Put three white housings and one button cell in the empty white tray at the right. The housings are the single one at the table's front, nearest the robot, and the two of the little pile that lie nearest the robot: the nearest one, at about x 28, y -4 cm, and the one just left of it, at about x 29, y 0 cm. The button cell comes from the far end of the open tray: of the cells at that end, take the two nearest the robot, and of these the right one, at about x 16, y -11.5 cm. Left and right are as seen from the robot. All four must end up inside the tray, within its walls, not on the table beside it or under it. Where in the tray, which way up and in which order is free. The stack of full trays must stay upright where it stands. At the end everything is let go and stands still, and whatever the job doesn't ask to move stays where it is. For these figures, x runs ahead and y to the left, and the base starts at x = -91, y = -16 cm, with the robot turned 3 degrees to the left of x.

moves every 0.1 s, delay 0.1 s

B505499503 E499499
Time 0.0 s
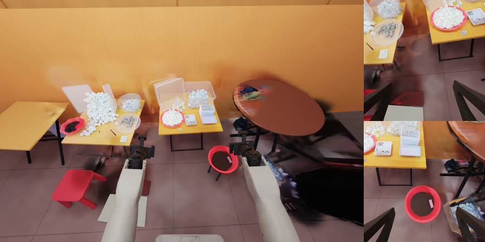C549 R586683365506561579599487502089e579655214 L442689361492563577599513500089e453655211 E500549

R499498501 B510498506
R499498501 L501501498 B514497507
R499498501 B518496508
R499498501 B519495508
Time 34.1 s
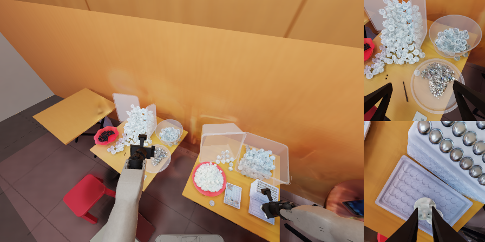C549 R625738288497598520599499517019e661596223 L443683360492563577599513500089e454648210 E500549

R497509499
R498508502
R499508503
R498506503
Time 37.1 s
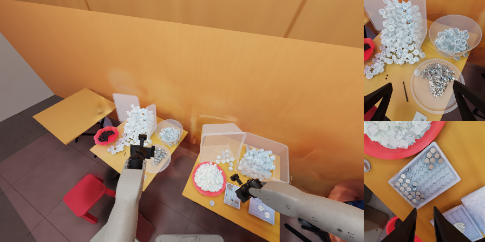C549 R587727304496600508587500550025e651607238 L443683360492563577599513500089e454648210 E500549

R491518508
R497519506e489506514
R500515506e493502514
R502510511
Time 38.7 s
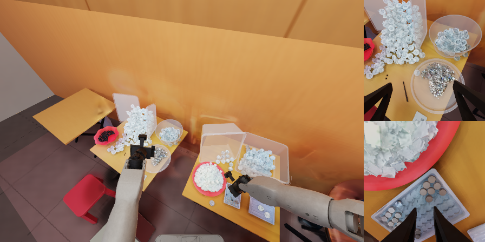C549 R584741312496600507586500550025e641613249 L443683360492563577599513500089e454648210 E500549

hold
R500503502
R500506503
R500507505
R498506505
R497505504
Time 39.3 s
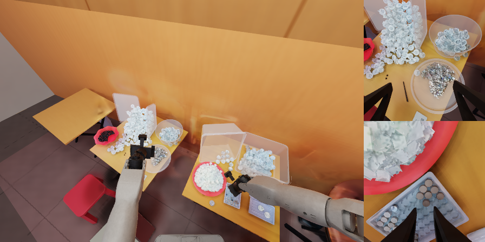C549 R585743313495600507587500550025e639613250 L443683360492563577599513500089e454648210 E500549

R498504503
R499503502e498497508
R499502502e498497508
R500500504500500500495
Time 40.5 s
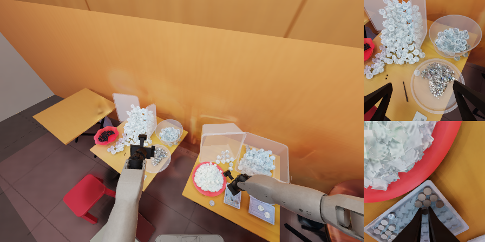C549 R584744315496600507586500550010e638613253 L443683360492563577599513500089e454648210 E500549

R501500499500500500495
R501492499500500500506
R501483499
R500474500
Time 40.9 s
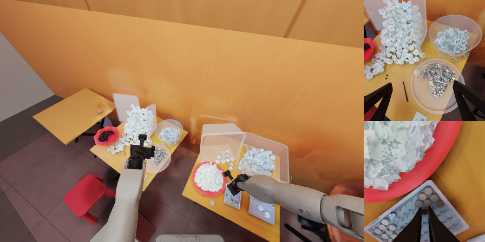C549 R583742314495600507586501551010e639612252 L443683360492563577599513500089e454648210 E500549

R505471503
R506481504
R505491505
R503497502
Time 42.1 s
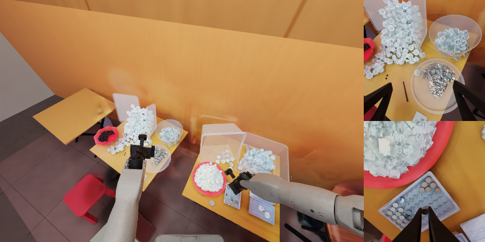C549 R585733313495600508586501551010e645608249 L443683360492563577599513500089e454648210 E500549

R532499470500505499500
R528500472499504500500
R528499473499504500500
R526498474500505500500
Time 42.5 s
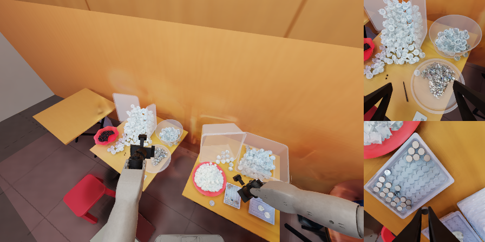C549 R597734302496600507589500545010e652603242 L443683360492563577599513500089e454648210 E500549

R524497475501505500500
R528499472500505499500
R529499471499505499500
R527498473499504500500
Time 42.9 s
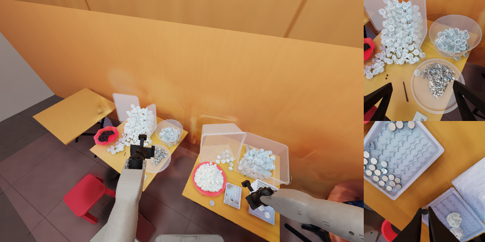C549 R606733292497600508592500539010e658598236 L443683360492563577599513500089e454648210 E500549

R527499474500503500500
R528500473500503500500
R526502472500503500500
R522510478
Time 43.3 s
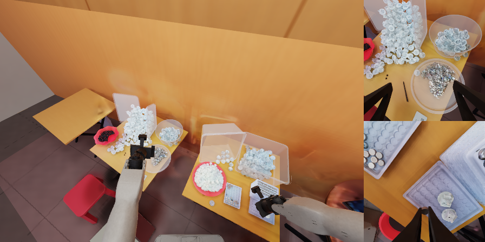C549 R616732284497600509594499535010e662593230 L443683360492563577599513500089e454648210 E500549

R516515486
R511516493
R506514496
R501508497
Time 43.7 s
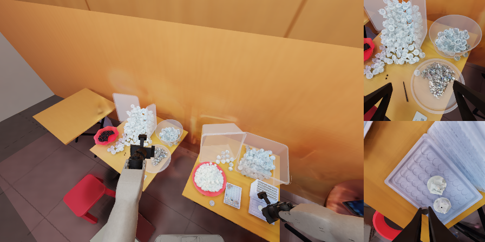C549 R623737280498600509594499534010e663593228 L443683360492563577599513500089e454648210 E500549

R498508498
R497509500
R497510501
R497509500
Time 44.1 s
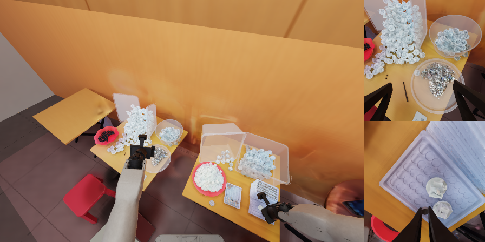C549 R622740280497600509594499534010e661595229 L443683360492563577599513500089e454648210 E500549

R498509500
R498509501
R498507500
R497504499500499500514
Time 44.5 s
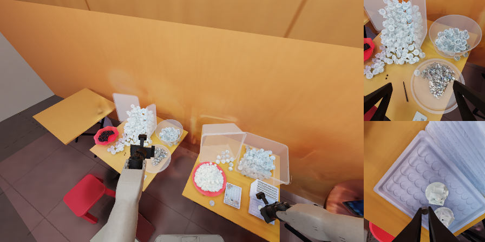C549 R622743281498600509594499534010e660597230 L443683360492563577599513500089e454648210 E500549

R497502498500499500512
R498501498500499500508
R499501498
R499501498
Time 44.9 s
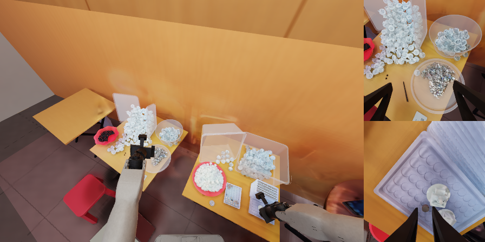C549 R622743281498600509594499534020e660597230 L443683360492563577599513500089e454648210 E500549

hold
hold
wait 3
R500485500
R500470500
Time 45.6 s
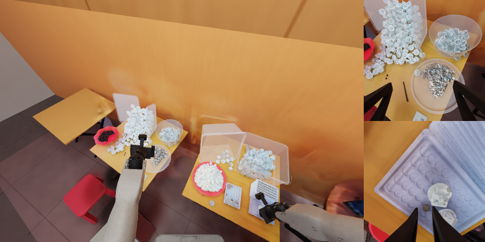C549 R621743281498600509594499535020e661595229 L443683360492563577599513500089e454648210 E500549

R487462502500498501500
R481463507501497500500
R469474510503495501522
R463485508503494502522
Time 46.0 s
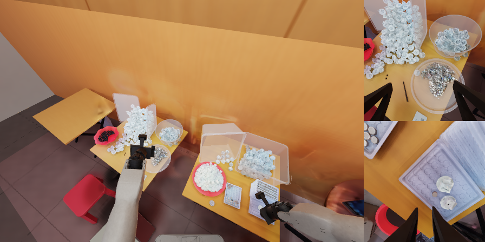C549 R614730281497599510592499539030e663591228 L443683360492563577599513500089e454648210 E500549

R461492506503493503512
R475495504502495502500
R476496503502494501500e495509499
R471495505503493501500e494511500
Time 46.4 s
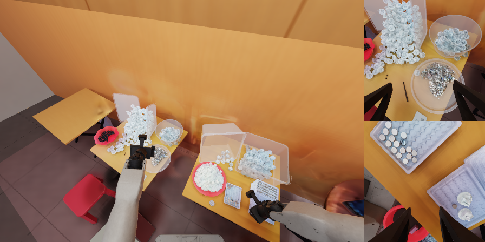C549 R601727282492599513588501548041e662593230 L443683360492563577599513500089e454648210 E500549

R464496503502492502500
R472498498500494502500
R472497501501494502500
R469495506503492501500
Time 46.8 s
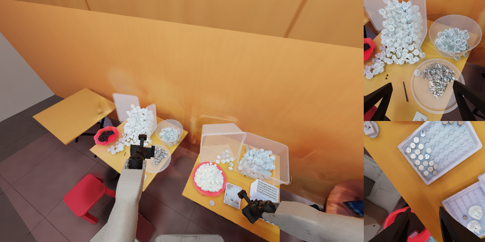C549 R589726282489598514583501556041e660597231 L443683360492563577599513500089e454648210 E500549

R464494507504491502500
R473496505502495502500
R472495504502495502500
R469495504502493501500
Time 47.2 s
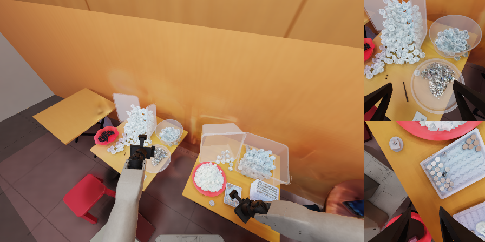C549 R578725284485597517577501563041e656601233 L443683360492563577599513500089e454648210 E500549

R464495506503492501500e488516505
R473496506502496501500e491512502
R472497503501498502500
R470499501500497501500
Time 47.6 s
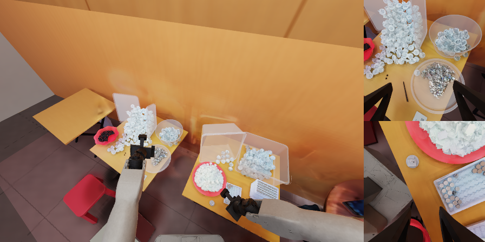C549 R566723286482597519573500569041e652606235 L443683360492563577599513500089e454648210 E500549

R464499503500497500500
R472498503
R476507508
R479517512
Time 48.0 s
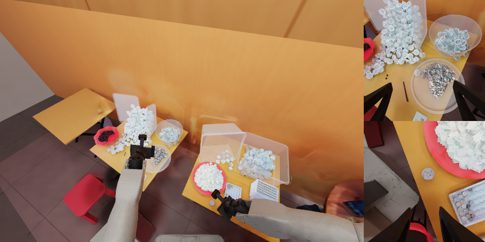C549 R554724286481596518570501571041e646612238 L443683360492563577599513500089e454648210 E500549

R485519513
R487517511
R494515509
R499515508
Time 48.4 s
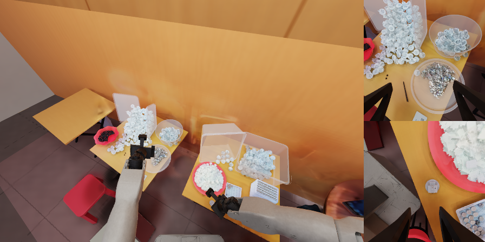C549 R550732289481597518571501571041e641617241 L443683360492563577599513500089e454648210 E500549

R502512507
R501509506
R499507505
R499507505
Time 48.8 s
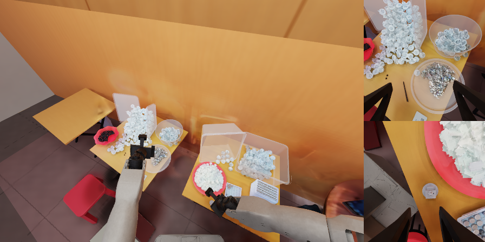C549 R550736291482597518571500571041e638619242 L443683360492563577599513500089e454648210 E500549

R500506505
R500505505
R500504505
R500505505
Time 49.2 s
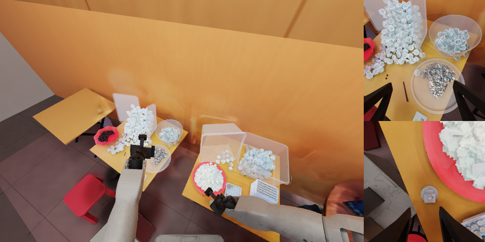C549 R550739292482597518571500571041e637620242 L443683360492563577599513500089e454648210 E500549

R500503503
R500500502
R501499502
R501499502
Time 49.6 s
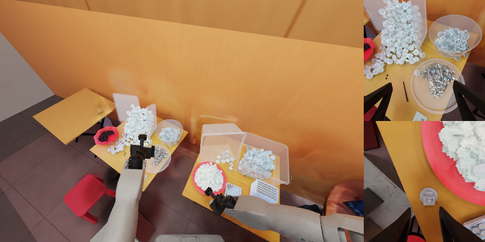C549 R550740292482597518571500571041e636620243 L443683360492563577599513500089e454648210 E500549

R501499502
R501499502
R501499502
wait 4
R500503501
R500506501
R501509502
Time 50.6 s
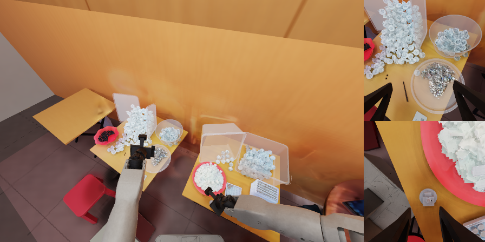C549 R551741293482597518571500570041e635620243 L443683360492563577599513500089e454648210 E500549

R499510502
R498509502
R498508502
R498506502
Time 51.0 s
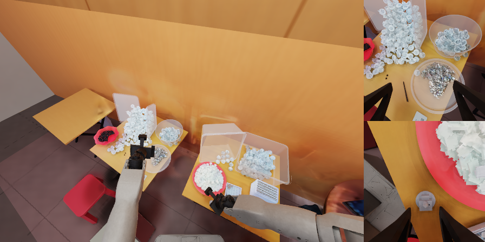C549 R551744294482597518571500570041e634622243 L443683360492563577599513500089e454648210 E500549

R499506502
R498505502
R498504501
R498502500500500500495
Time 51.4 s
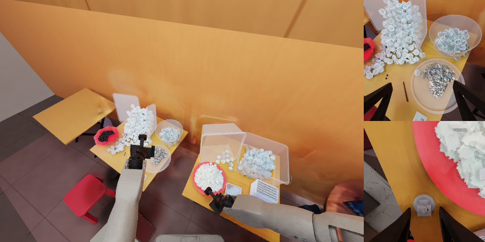C549 R551746295482597518571500570041e632622244 L443683360492563577599513500089e454648210 E500549

R498501500500500500495
R499500500500500500492
R499500500500500500492
R499500499500500500492
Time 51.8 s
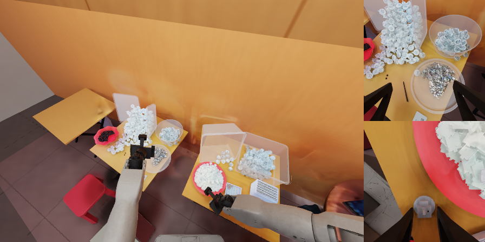C549 R551746295482597518571500570030e632623244 L443683360492563577599513500089e454648210 E500549

R499500500500500500492
R499500500500500500492
R500500500500500500492
R501500499500500500492
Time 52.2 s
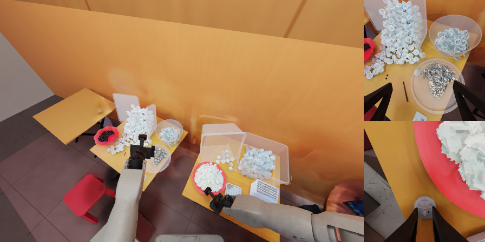C549 R550746295482597518571500570019e632623244 L443683360492563577599513500089e454648210 E500549

R501500500500500500492
R501500500500500500495
R501500500500500500495
R500486500500500500506
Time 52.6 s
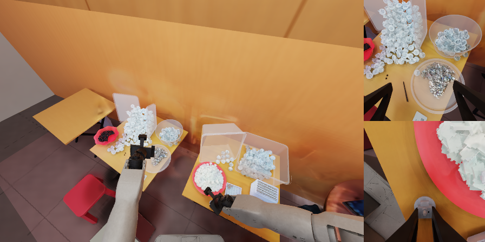C549 R550746295482597518571500570019e633622244 L443683360492563577599513500089e454648210 E500549

R500472500
R501462500
R505461505
R506476505
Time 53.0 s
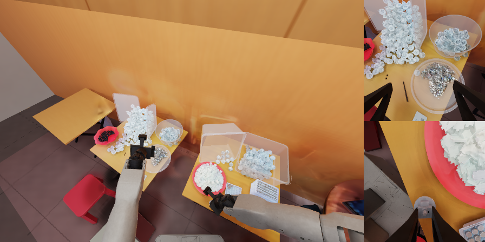C549 R549735294482597518570500571019e637619243 L443683360492563577599513500089e454648210 E500549

R504491503
R503499500
hold
hold
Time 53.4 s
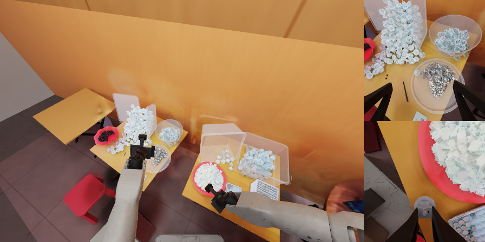C549 R550732295482596519571500571019e640616243 L443683360492563577599513500089e454648210 E500549

R513500497
R525499495500502500500
R537499493500505500500
R543500491500507499500
R539500491499507499500
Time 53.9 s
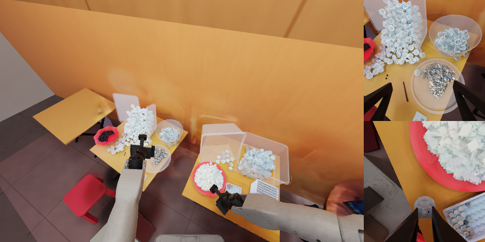C549 R561732293482597519574500567019e645613240 L443683360492563577599513500089e454648210 E500549

R537498493500509500500
R536497494501510500500
R537498492500509500500
R539499490499510499500
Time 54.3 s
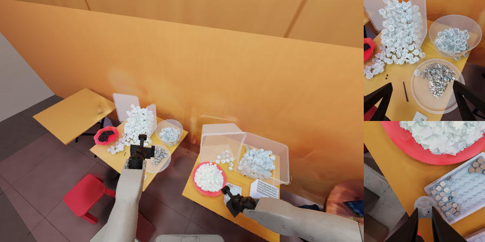C549 R575731290485597522582500557019e651607233 L443683360492563577599513500089e454648210 E500549

R540498492500511499500e515487479
R538498494500510500500e513487480
R538500489500509500500
R539500486499509500500
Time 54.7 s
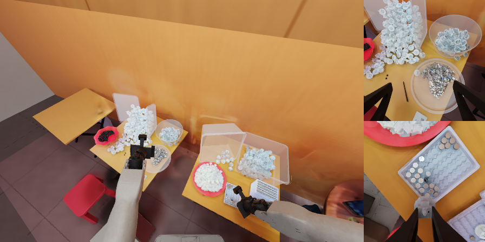C549 R589731289488596524589500545019e657602227 L443683360492563577599513500089e454648210 E500549

R538499489499508500500
R539499494500506499500
R539500496501505499500
R538501496500504500500
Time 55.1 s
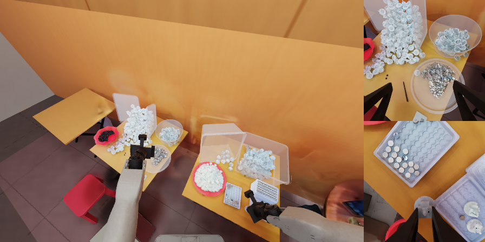C549 R602731285490596525593500537019e661597223 L443683360492563577599513500089e454648210 E500549

R531509497
R524514501
R517514503
R507512503
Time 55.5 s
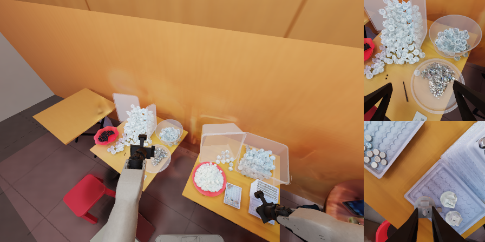C549 R616735285493597524594499534019e662595222 L443683360492563577599513500089e454648210 E500549

R501508502e496507497
R498507502e495508497
R498509500
R498510499
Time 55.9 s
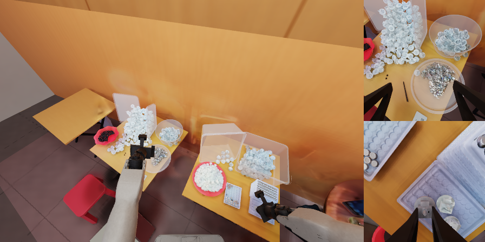C549 R615738286491597524594500534019e661597222 L443683360492563577599513500089e454648210 E500549

R498508502
R497507502
R497507502
R498506502
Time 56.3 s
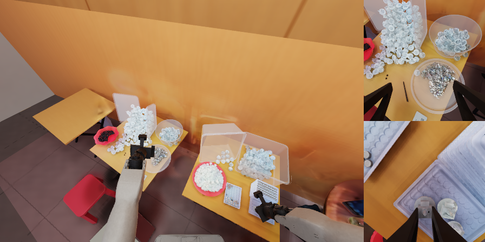C549 R615741286491597524594500534019e659600222 L443683360492563577599513500089e454648210 E500549

R498503502501500500514
R498501501501500500513
R498500501500500500509
R498499501
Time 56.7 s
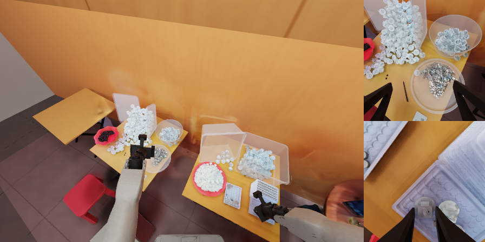C549 R615742286491597524594500534030e659600222 L443683360492563577599513500089e454648210 E500549

R498499501
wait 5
R500485500
R500470500
R499460498
R506459498
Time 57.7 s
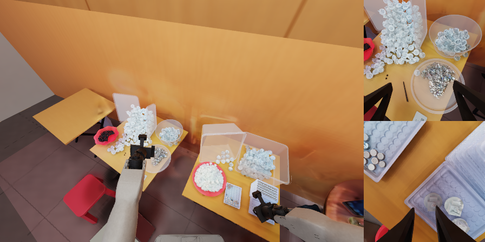C549 R611733285490597524594501535030e662596221 L443683360492563577599513500089e454648210 E500549

R504463492
R498466486
R495472485
R495478485
